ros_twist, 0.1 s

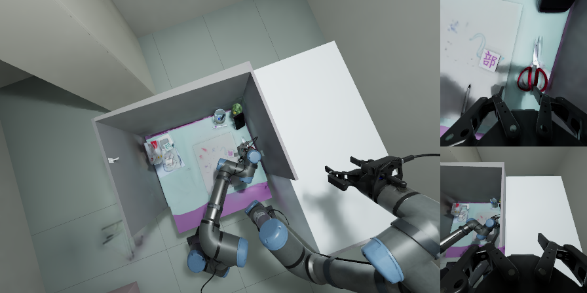R 368 -485 724, 48 -2 -88, -1 -100 2, 87. L 498 -286 67, 6 1 -100, 18 -98 0, 68. Camera 516 -109 1331, 9 -2 -100, -35 -93 -1

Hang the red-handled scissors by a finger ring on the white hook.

right_twist: {linear: {x: 0.000, y: 0.000, z: 0.000}, angular: {x: 0.00, y: 0.00, z: 0.00}}
right_gripper: {position: 0.087}
left_twist: {linear: {x: -0.008, y: -0.011, z: -0.067}, angular: {x: 0.04, y: -0.04, z: 0.24}}
left_gripper: {position: 0.028}
